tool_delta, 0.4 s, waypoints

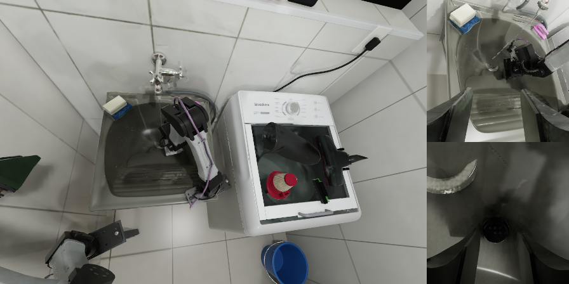R -23 933 364, -10 93 37, 95 -3 32, 39. L -338 453 129, 20 25 95, 89 -45 -7, 50. Camera 783, 20 89 42, 98 -22 0

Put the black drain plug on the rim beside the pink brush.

R501500499500500500499 L500500500500500500501
